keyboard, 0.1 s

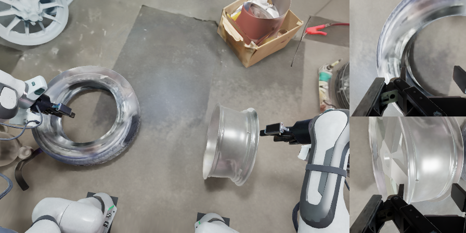R 342 716 159, -46 88 10, -86 -47 18, 71. L -468 827 275, 34 94 -7, -93 34 15, 71. Camera 1161, 0 95 31, 100 0 0

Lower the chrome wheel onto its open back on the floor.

R> d5 f5 s1 i1 j4 L> x1
